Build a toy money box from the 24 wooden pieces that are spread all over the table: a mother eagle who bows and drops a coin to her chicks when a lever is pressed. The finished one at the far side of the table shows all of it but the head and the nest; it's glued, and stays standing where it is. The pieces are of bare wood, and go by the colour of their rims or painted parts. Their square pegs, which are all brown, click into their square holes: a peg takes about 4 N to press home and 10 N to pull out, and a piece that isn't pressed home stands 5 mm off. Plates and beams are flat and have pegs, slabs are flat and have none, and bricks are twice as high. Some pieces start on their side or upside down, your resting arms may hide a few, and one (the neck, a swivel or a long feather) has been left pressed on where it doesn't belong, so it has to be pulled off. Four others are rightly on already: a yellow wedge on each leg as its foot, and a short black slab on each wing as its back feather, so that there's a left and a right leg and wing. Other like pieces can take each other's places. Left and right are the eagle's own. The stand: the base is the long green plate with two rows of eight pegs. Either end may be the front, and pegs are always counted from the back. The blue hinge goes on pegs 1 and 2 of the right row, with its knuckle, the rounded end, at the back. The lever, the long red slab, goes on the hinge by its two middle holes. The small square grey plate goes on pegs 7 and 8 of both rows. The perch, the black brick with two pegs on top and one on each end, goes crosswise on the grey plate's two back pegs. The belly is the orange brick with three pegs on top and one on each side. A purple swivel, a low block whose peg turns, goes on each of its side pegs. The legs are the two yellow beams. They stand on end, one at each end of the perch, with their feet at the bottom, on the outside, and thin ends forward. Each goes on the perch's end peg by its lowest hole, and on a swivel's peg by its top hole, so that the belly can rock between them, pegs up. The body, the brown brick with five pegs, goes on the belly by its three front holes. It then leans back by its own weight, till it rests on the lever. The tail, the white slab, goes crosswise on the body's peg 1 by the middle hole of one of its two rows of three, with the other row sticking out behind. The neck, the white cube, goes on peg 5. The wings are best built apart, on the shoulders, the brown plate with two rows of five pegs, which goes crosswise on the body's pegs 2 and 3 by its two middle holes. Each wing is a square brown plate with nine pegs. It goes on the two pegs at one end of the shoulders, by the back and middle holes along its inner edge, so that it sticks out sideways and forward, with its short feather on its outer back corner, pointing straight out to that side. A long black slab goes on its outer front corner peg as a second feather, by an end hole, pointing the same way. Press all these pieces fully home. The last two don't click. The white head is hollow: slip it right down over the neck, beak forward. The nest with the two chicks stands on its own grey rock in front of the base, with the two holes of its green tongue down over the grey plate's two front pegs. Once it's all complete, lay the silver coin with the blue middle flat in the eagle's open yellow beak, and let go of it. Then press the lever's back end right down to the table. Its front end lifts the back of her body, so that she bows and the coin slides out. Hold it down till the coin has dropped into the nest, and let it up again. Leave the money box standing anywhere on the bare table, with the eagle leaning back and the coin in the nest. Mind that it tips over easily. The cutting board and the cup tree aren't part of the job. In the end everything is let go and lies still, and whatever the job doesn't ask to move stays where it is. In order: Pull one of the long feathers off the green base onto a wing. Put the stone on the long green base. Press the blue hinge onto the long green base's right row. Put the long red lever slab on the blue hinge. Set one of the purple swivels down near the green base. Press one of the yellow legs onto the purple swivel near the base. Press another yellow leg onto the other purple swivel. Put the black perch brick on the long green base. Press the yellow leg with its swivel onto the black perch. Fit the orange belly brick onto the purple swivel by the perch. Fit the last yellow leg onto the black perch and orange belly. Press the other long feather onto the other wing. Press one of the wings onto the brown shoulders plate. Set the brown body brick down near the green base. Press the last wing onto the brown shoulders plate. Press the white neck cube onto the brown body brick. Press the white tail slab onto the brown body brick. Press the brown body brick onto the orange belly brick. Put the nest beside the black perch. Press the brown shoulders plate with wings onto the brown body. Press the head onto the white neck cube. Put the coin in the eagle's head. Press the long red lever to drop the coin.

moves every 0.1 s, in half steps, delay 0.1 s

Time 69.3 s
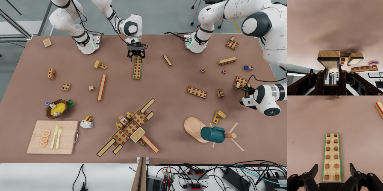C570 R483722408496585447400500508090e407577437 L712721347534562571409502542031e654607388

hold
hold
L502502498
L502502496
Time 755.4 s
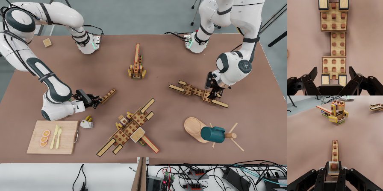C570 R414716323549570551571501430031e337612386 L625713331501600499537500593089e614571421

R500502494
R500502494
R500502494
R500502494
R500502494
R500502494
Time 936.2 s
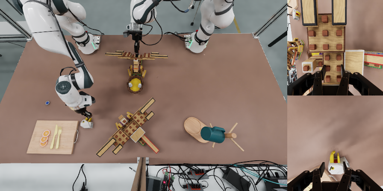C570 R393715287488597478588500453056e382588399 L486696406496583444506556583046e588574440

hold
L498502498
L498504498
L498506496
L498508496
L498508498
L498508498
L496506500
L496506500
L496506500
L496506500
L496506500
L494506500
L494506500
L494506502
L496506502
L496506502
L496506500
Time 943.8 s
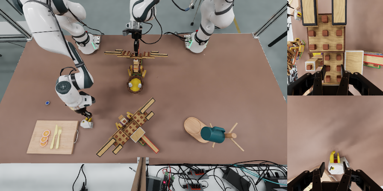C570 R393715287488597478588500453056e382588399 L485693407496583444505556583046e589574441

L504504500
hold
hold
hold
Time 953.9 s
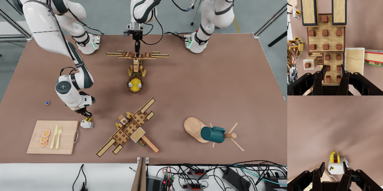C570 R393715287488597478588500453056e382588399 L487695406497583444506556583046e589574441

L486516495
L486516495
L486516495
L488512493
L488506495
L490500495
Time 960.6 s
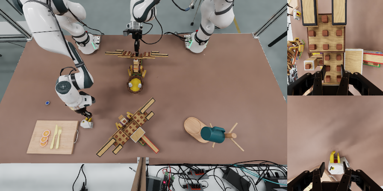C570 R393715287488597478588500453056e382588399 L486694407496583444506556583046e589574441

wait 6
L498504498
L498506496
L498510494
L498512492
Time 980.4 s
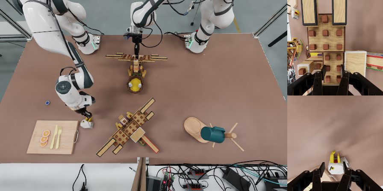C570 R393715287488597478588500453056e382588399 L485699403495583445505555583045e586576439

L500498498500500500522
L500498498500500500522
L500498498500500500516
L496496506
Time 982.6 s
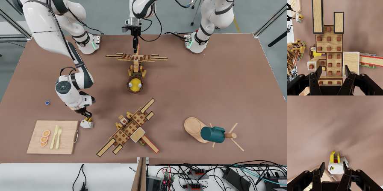C570 R393715287488597478588500453056e382588399 L483689410494583445505555583068e590573443

L524498501
L524502499
L524502499
L520500499
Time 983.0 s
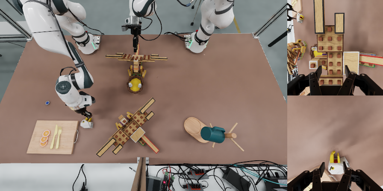C570 R393715287488597478588500453056e382588399 L484688411494583445505556583068e591572443

L516498499
L510494499
L506494498
L502496498
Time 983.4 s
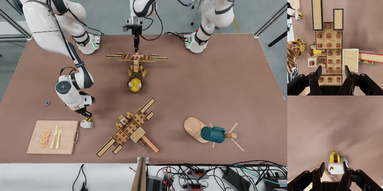C570 R393715287488597478588500453056e382588399 L486688411496583445505555583068e591572444

hold
hold
L498504498
L498504498
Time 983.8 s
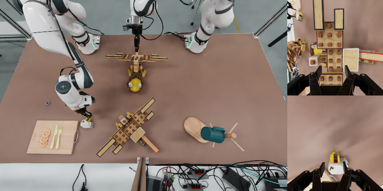C570 R393715287488597478588500453056e382588399 L486687411496583444505556583068e592571444

L498502498
L496502500
L496502500
L496502502
L496502502
L496502502
L496502502
L496502502
L496502502
L496502502
R498524494 L496502502
R495544490 L496502502
R495548488 L496502502
R495560486 L496502502
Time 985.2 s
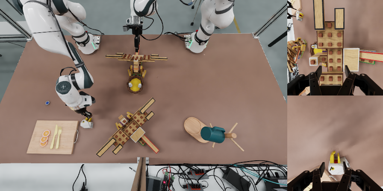C570 R392716287488597478588500453056e382588399 L486687410496583444505556583068e592571444

R497562482 L496502502
R497558478
R499548476
R501540474
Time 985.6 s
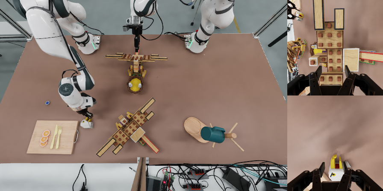C570 R391723288488597478588500453056e383591396 L486688411496583445505556583068e592571444

R501534472
R501534472
R501532474
R501534474
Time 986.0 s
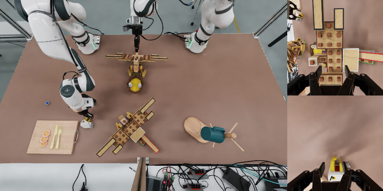C570 R391726287488597478588500453056e383593395 L486688411496583445505555583068e592571444

R501534474
R503530476
R503524476
R503520478
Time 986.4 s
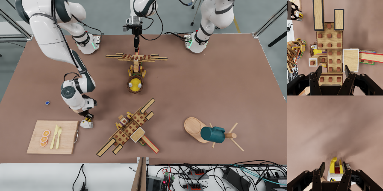C570 R391728286488597478588500453056e383595393 L486688411495583445505555583068e592571444

R503516478
R503516480
R503516480
R503516482
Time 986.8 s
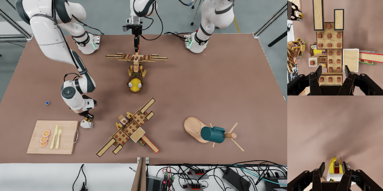C570 R391728285488597478588500453056e383596393 L486688411495583445505555583068e592571444

R503514486
R502508492
hold
R502496502
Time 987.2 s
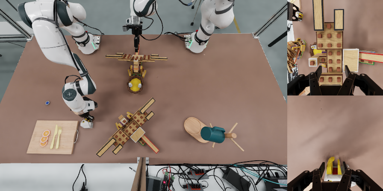C570 R391731283488597478588500453056e383598391 L486688411495583445505555583068e592571444

R502494504
R502494504
R502494506
R502494506
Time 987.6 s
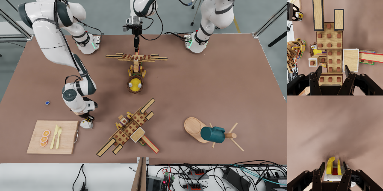C570 R391731283488597478588500453056e384598391 L486688411495583445505555583068e592571444

R500494506
R500494506
R500494506
R500494506
R500494506
R500496506
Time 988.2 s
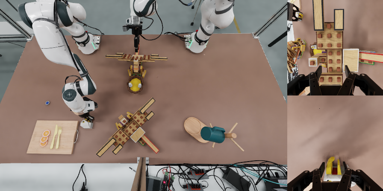C570 R391731283488597478588500452056e384598391 L486688411495583445505555583068e592571444

R500498506
R500500508
R498500508
R498500508
R498500506
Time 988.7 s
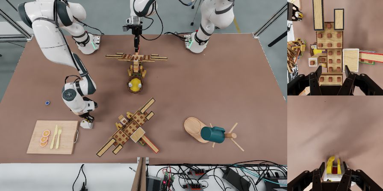C570 R391730283488597477588499452056e383598391 L486688411496583445505555583068e592571444

R500500504
hold
hold
hold
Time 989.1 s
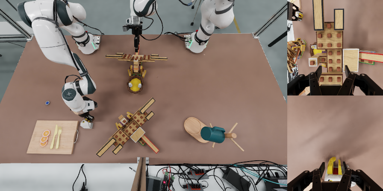C570 R391730284488597478588500453056e383598391 L486688411496583445505555583068e592571444

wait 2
R500500500500500502460
R500500500500500502460
R500500500500500502460
R498500500500502502461
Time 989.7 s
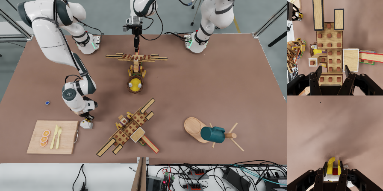C570 R391730284488597478588500453040e384598392 L486688411496583445505555583068e592571444

R496500500500502502461
R496500500500502502461
hold
hold
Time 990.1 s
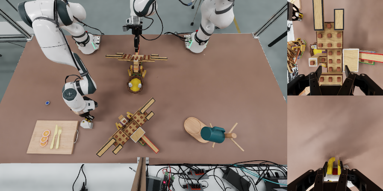C570 R391730284488597478588500453040e384598392 L486688411496583445505555583068e592571444

hold
hold
hold
hold
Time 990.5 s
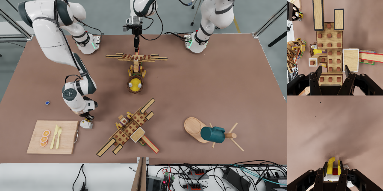C570 R391730284488597478588501453039e384598392 L486688411496583445505555583068e592571444

hold
hold
R500494498 L502484506500500500460
R500488498 L501468514500500500460
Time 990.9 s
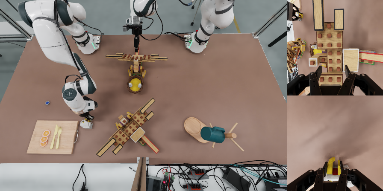C570 R391730284488597478588500452039e384597392 L486688411496583445505555583067e592571444

R500474498 L502458538500500500460
R500460498 L503454560500500500460
R506438496498502496490 L504462578498500500468
R510426499498504492490 L506474580498502500473
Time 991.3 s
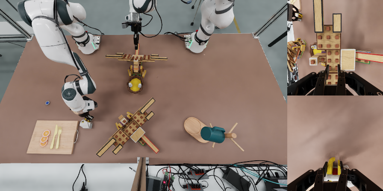C570 R391728284487597478588500452039e384596392 L485684416496584445505555584019e593571446

R510432501498504492490 L507486566498500502488
R514438507499508488490 L508496546
R516450509501510484490 L509500526
R518458509501510482490 L507502516
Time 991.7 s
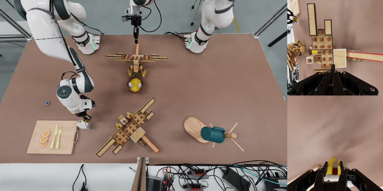C570 R392719282489597477586498449039e383592396 L485682427495583445508555583000e593570449

R516466509501510484490 L507502512
R512470507501508486490 L507504510
R510474507501506488490 L507504512
R512474505501506488490 L507504512
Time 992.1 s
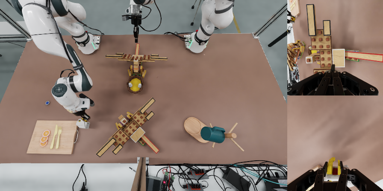C570 R394714283493597478583493445039e381589397 L485682428495583445507556583000e593570449

R512474505501506488490 L507506512
R512474503501506488490 L507506512
R510478503501504490490 L505506510
R506484502501502490490 L506506508
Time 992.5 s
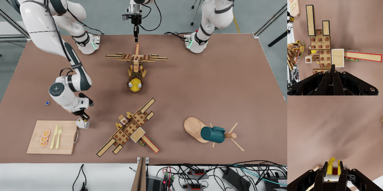C570 R395711283496597478581490443039e380588398 L485682430495583445507556583000e593570449

R506488504500502492490 L506506506
R504492504500500494490 L506506504
R504492504 L506506504
R504492502 L506506502
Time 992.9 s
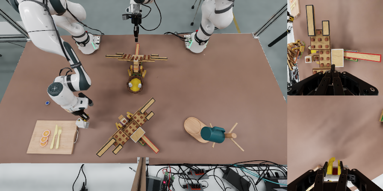C570 R395711283497598478581489442039e380588399 L485682430495583445506556583000e593570450

R504492502 L506506502
R502492500 L506506500
R500496500 L504504500
hold
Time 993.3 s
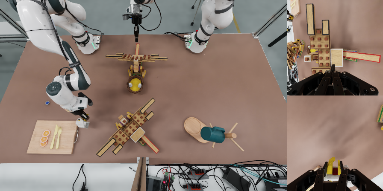C570 R395710283499598478580488441039e379587399 L485683431496583445505556583000e593570450

hold
hold
hold
R514466499501510488490
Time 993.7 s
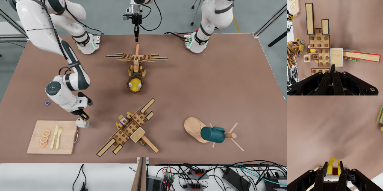C570 R395710284499598478581488442039e378586400 L486683431496583445505556583000e593570450

R526432497501522474490
R536400498502530466490
R540378500504532462490
R542372502508534462490
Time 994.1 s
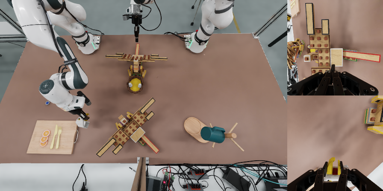C570 R399704284507597478574480436039e377585401 L486683431496583445505556583000e593570450

R546376502510536460490
R548382500512538461490
R550388497514540461490
R554392495516540461490
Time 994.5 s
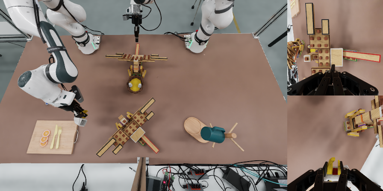C570 R406683286526594480555468423039e373577409 L486683431496583445505556583000e593570450

R556392495518540461490
R558392495520540461490
R560392495522540463490
R564394497524538463490
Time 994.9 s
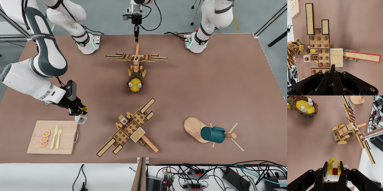C570 R414669287540590481536465414039e371574413 L485683431496583445505555583000e593570450

R568394500526538463490
R574400504528536461490
R578404508530536462490
R583412516532536464490
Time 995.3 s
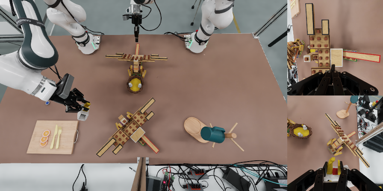C570 R426651290555581483512472405039e371572417 L485683431496583445505555583000e593570450

R587418523534534464490
R585434526534532468490
R583446530532528470490
R569462528529524475490
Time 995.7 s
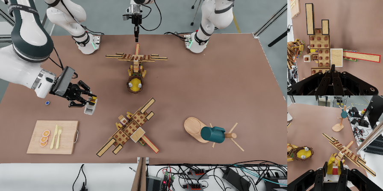C570 R440639295568572485494485401039e371570420 L485683431496583445505555583000e593570450

R566476537529522477490
R566484545531522478490
R562488547529522479490
R561490553531522480490
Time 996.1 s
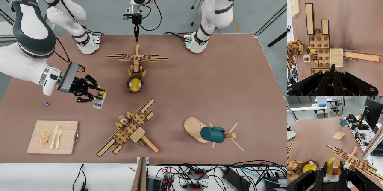C570 R451635300576564489486499401039e372569423 L485683431496583445505555583000e593570450

R561492557531522480490
R555494553529522481490
R555498557531522482490
R553500561533522482490
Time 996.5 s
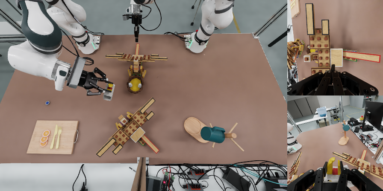C570 R462633310582556492480515403039e373568427 L485683431496583445505555583000e593570450

R551500561533522482490
R547500565533520484490
R547500568533520484490
R545498568533518484490
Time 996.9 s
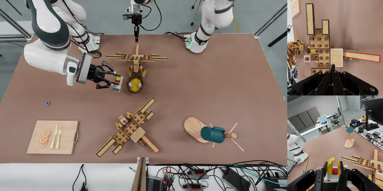C570 R470633319587549494477529407039e374566431 L485683431495583445505555583000e593570450

R542498572535518484490
R540498576537516484490
R538498574537516486490
R536500578537514486490
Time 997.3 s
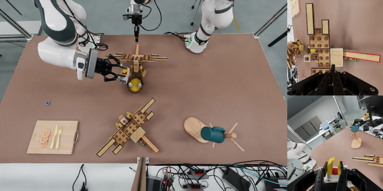C570 R478633332592540497476547415039e374565437 L485683431496583445505556583000e593570450

R536500580537512486490
R534500582537510486490
R532502584539508486490
R530502588541508484490
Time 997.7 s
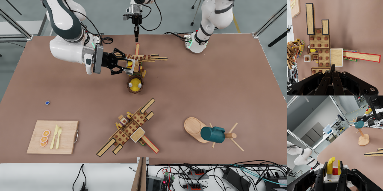C570 R485635345594533499478561424039e374564442 L485683431495583445505556583000e593570450

R528502588541506484490
R523506591541504484490
R521510591541502486490
R519512591541502486490
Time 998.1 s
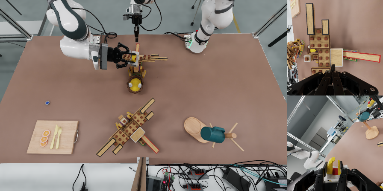C570 R489637356596526502481573435039e373563446 L485683431495583445505556583000e593570450

R511520589543500486490
R508526587543500488490
R502532582543500488490
R494540574543498488490
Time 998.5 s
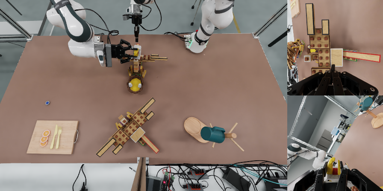C570 R491643372598518507488586450039e373563449 L485683431496583445505556583000e593570450

R490548568545496488490
R487552559545496488490
R486558541543496490490
R489560523541494490490
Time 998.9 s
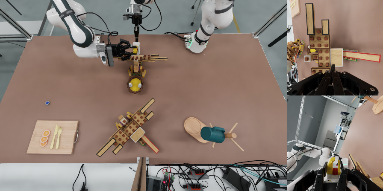C570 R488651384599511512493594465039e373563449 L485683431496583445505556583000e593570450

R492558508538494492490
R498552498534496492490
R502542492528496495490
R505534488522496495490
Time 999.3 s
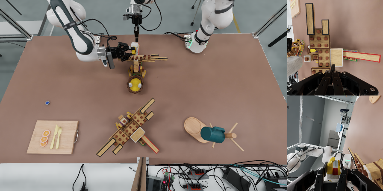C570 R485660388599506515497598478039e375564443 L485683431495583445505556583000e593570450

R505526484518496497490
R505522480516494497490
R505520478514494497490
R505522478514494497490
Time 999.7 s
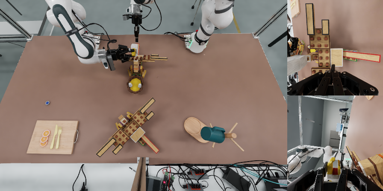C570 R485664388599504515498599484039e377565438 L485683431495583445505556583000e593570450

R507524478512492497490
R507526480512492499490
R509522482510492499490
R509516484508492498490
